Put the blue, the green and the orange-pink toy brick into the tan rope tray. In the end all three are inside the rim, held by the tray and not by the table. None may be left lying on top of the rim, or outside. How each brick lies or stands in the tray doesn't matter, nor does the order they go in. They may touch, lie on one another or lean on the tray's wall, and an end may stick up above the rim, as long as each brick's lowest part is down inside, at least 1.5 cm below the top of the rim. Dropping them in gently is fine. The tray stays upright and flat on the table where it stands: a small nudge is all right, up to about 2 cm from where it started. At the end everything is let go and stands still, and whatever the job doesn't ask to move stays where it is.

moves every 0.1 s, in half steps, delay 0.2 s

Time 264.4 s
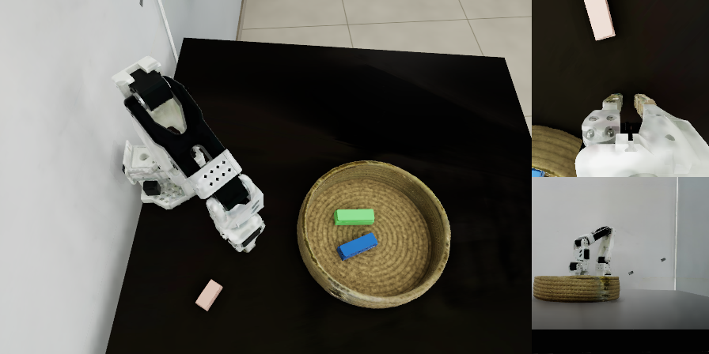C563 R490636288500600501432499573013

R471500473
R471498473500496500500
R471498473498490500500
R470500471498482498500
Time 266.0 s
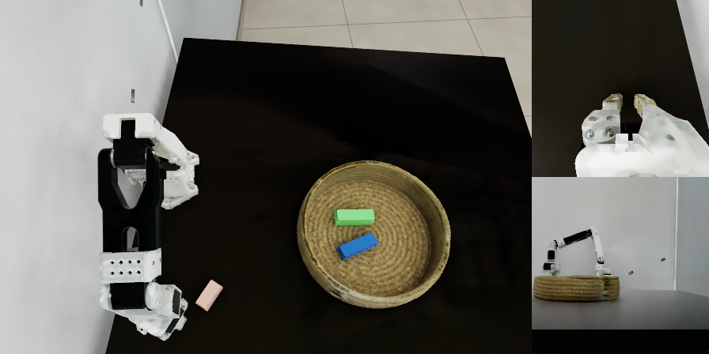C563 R468636262500600500412500547013

R488500464498468500500
R490498467494466501500
R492498467488468502500
R497498480494482501500
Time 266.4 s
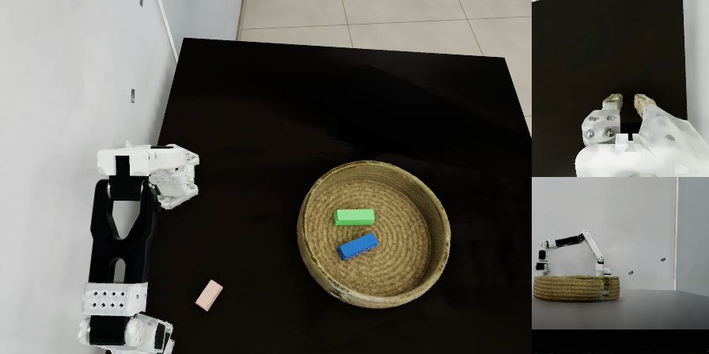C563 R465636254500600498403500526013

R498500486494490501500
R497500484492488501500
R497500484494490501500
R497498482492492501500
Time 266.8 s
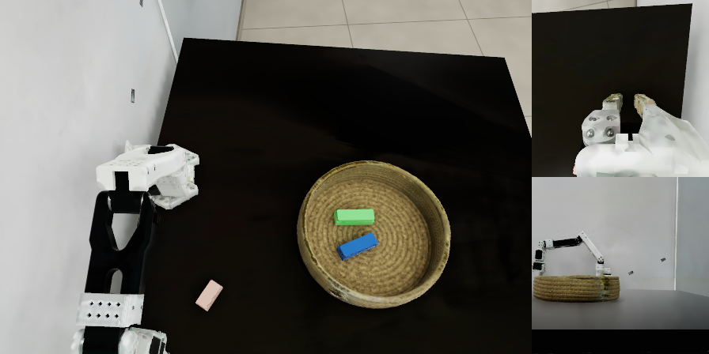C563 R464636250500600494401500513013

R498500488494494501500
R498500488494496501500
R500500486492496501500
R500498486490498502500
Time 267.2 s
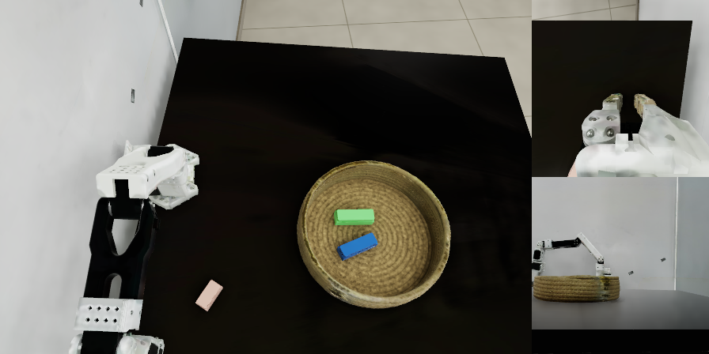C563 R464636248499599489400500508013

R501500492494498501500
hold
hold
hold
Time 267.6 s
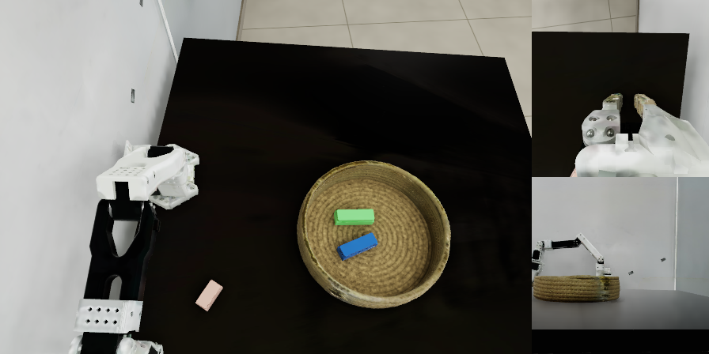C563 R464636245499599484400500507013

R502484500500506498500
R504470499500512498500
R514460502499522496500
R523454502499530494500
R531472505501530494500
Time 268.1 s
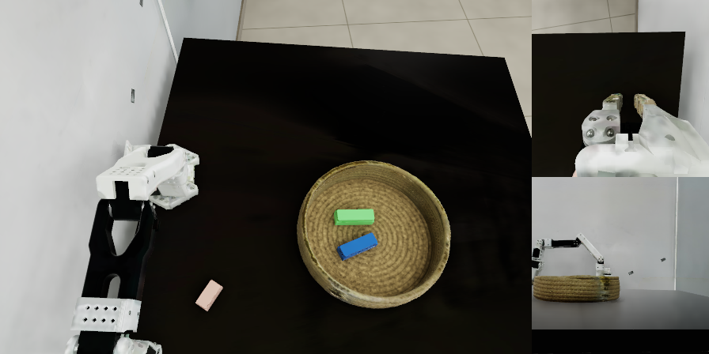C563 R464633246499599485401501513013

R538490508501530492500
R532508509501526494500
R524520508501520496500
R515514505502510498500
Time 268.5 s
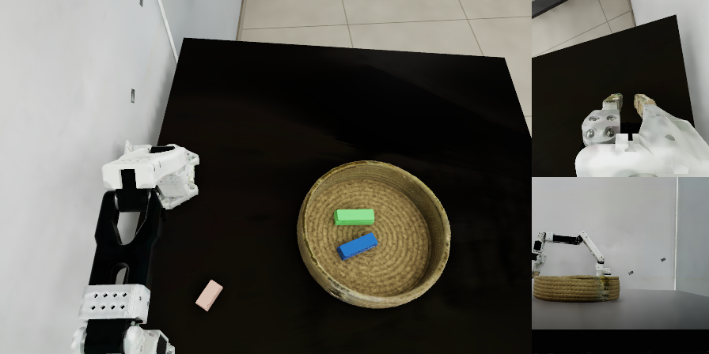C563 R469628246500599485407506536013

R509512503
R506514501
R506514501
R506512501
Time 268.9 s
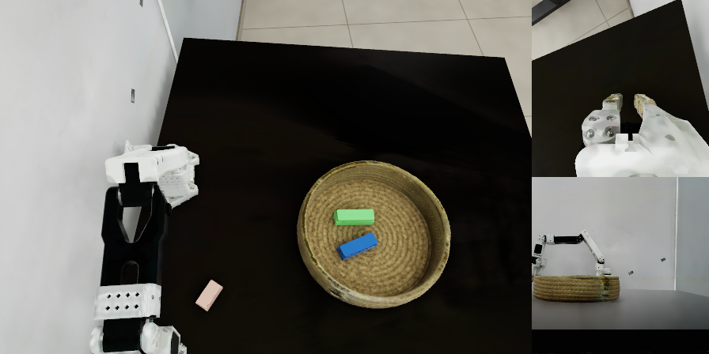C563 R470631247501599485410507542013

R506514501
R507512503
R507512503
R506512501
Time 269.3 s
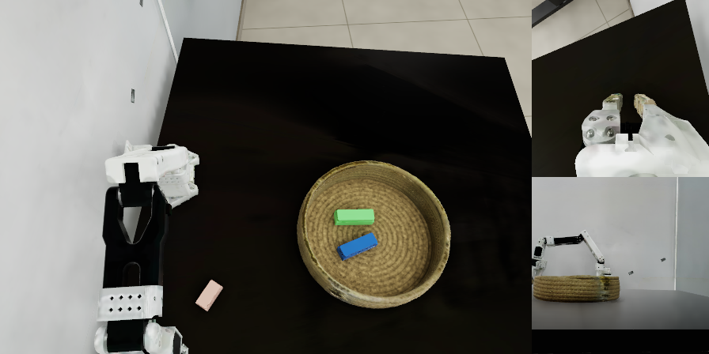C563 R470633247501599484410508542013

R506508501
R507504503
R507502503
R504502501
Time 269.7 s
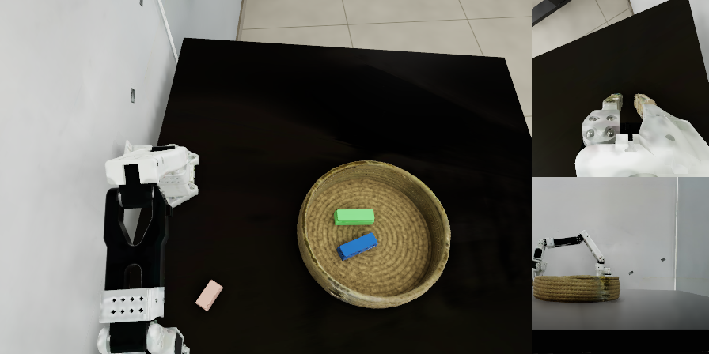C563 R470635247501599484410507542013

R506502501
R506500501
R506500501
R506500501
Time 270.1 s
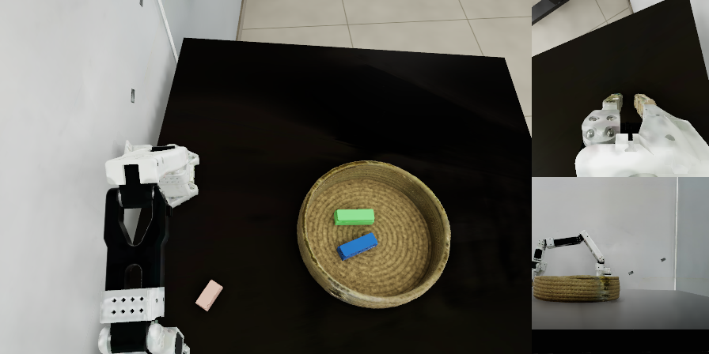C563 R470635247501599484410507542013

R506500501
R506500501
R506500501
R506500501
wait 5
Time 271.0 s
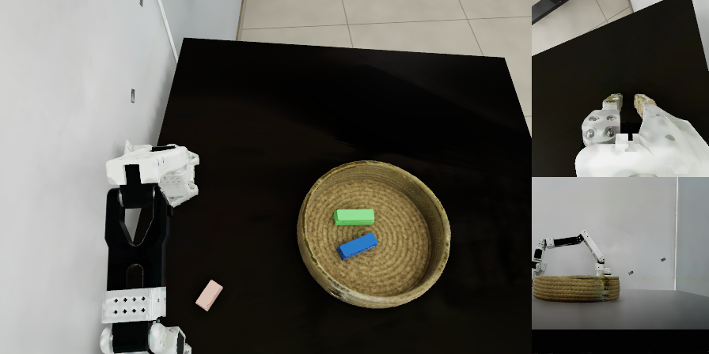C563 R471635247501599484410507542013

hold
R505500507504498501500
R507502517510496500500
R511502529514498502500
R517500538516500501500
R519498539516508501500
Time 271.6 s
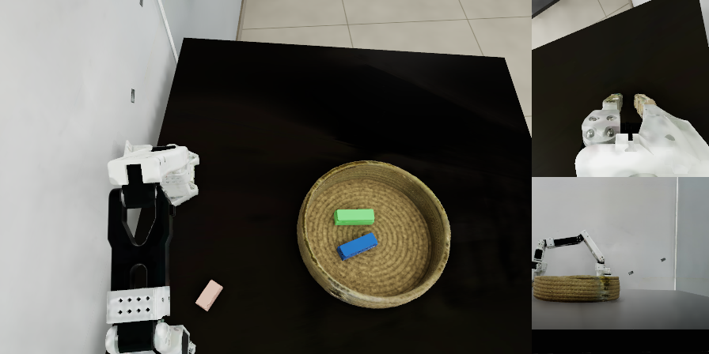C563 R472636248501599486409506541013

R517500540516516501500
R519500539508522501500
R521500539504528499500
R522500535500528500500
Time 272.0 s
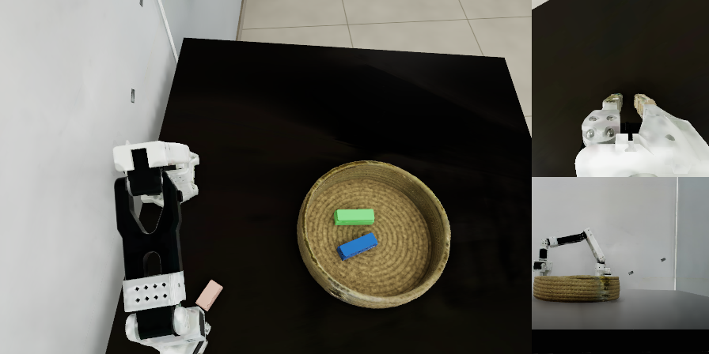C563 R476636256500600498412501548013

R524498532500524500500
R526498532500518500500
R527500528498514500500
R527500528500510500500
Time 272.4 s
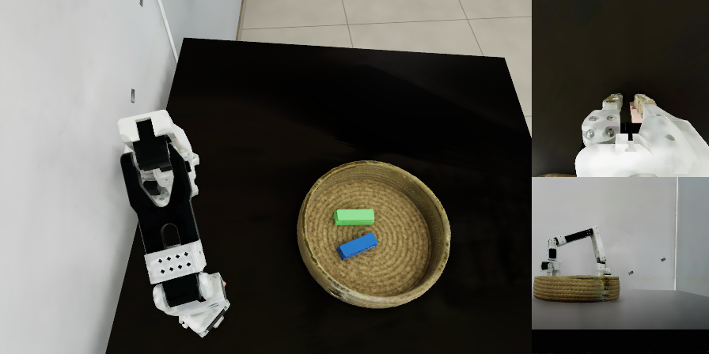C563 R481636265500600501425499566013

R530498529500506500500
R530498529
R529500527
R527500528500494500500
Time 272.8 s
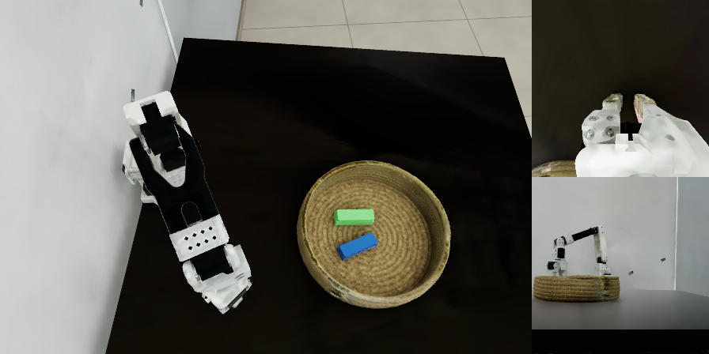C563 R488636271500600501430499571013

R527498528498490500500
R528498530498486498500
R528500530500482500500
R526500530500478500500
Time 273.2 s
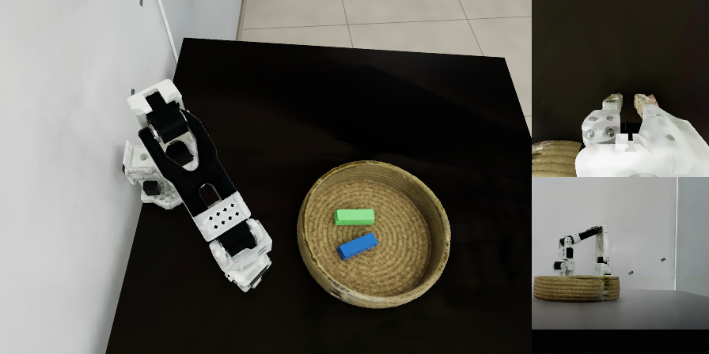C563 R493636276499600501427499569013

R524500532500476500500
R522498533500474498500
R522498535500472498500
R520498535500474500500
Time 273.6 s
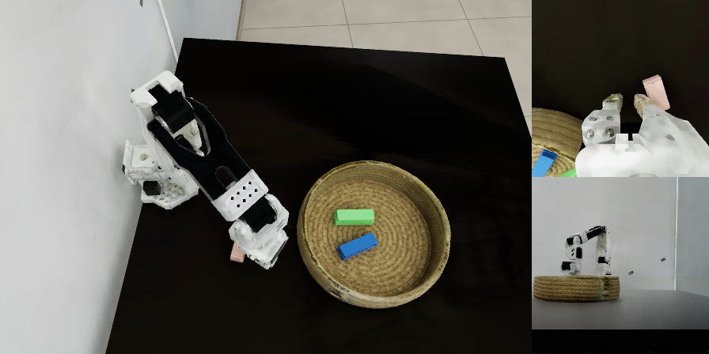C563 R499636284499600501416499555013

R518500535500476500500
R516500536500478498500
R514500536500480498500
R513498538500482500500
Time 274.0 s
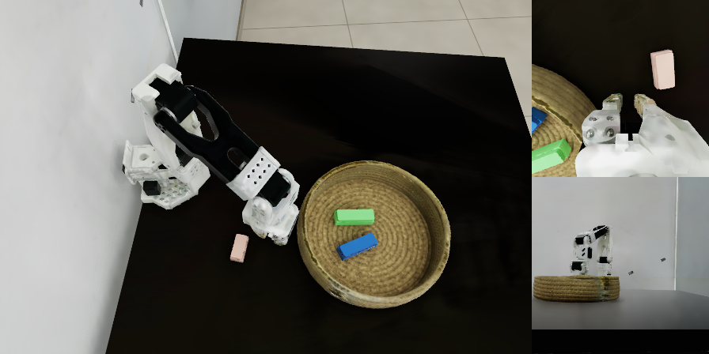C563 R503636291499600501409499541013

R513498538500486500500
R511500539500488498500
R509500539500490498500
R511498539500490500500
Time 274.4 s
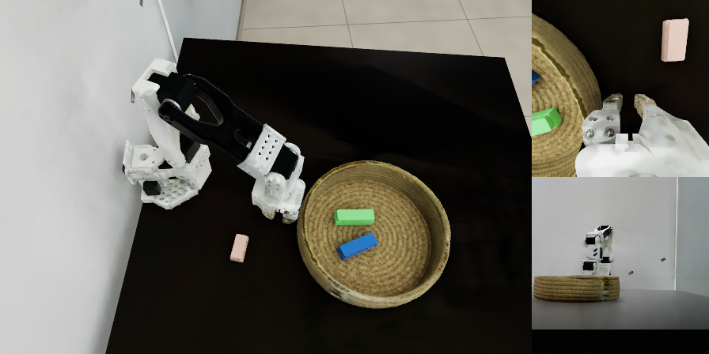C563 R506636300499600500404499527013

R511498539500490500500
R509498539500490500500
R509500539500488500500
R507500539500488498500
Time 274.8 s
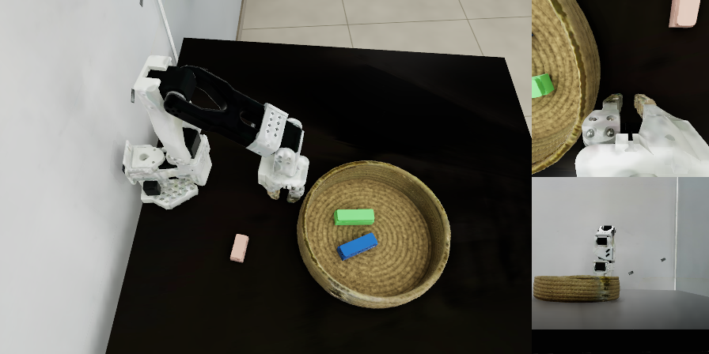C563 R508636308499600500402499521013

R505498540500488500500
R505498540500486500500
R505500540500486500500
R503500540500486500500
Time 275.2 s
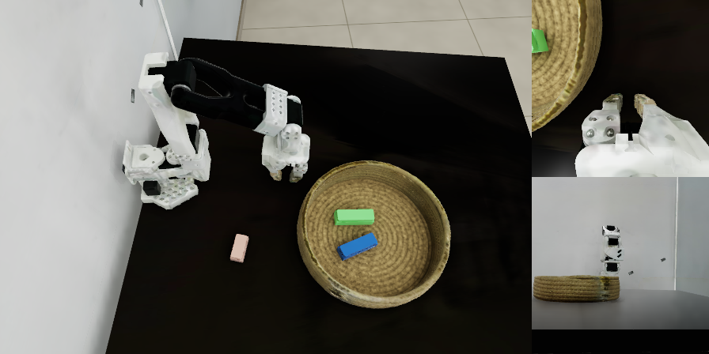C563 R509636317499600500401499511013

R502500534500486500500
R502500524500488500500
R501500520500490500500
R501498518500492500500
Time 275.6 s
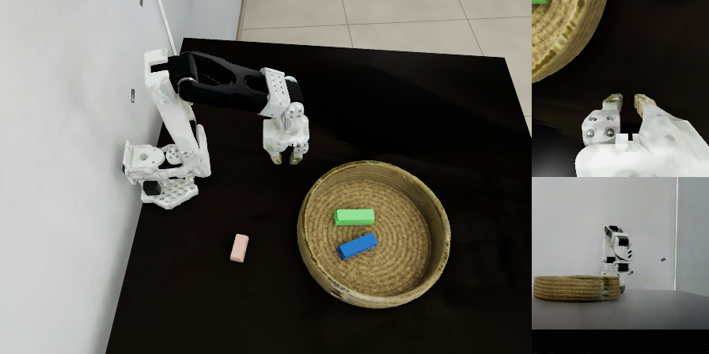C563 R510636324499600500400499501013

R501498516500492500500
R500500514500492500500
R499500508
R500500510500494500500
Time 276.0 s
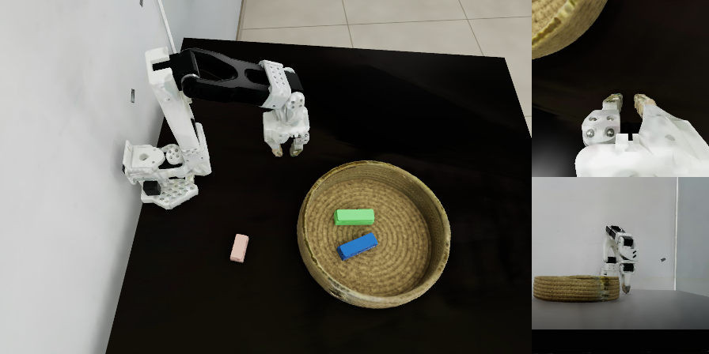C563 R510636328500600500400500495013

R500500512500492500500
R500500512500494500500
R501498506
hold
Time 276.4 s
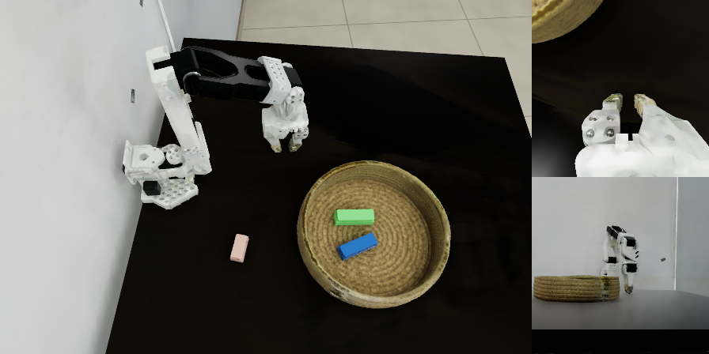C563 R510636331500600500401500490013

hold
hold
R496486499500496500500
R490474500500492502500
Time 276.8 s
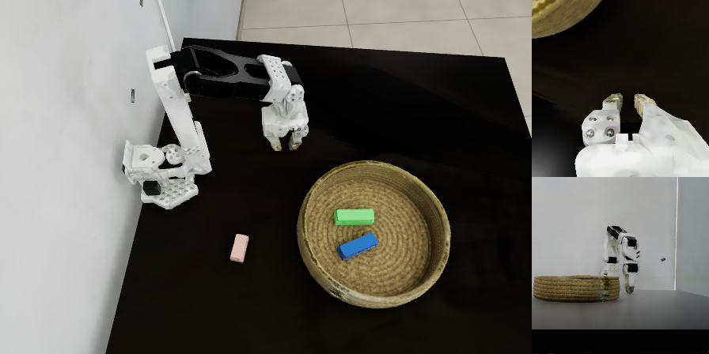C563 R510636332500600500401500489013

R477464498500486500500
R465462498500480500500
R454472494500478498500
R444484492500476500500
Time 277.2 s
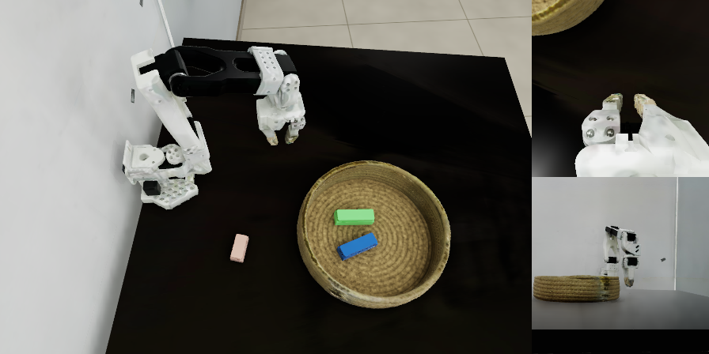C563 R507630331501600500401501484013

R441498490498476502500
R447508489500478502500
R466508492500486502500
R475512494500488502500
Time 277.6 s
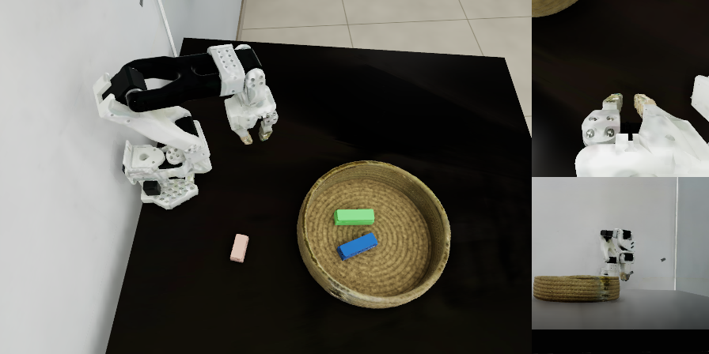C563 R496627330501600501405501469013

R474516492500486500500
R479514494500490502500
R489516498
R496518499
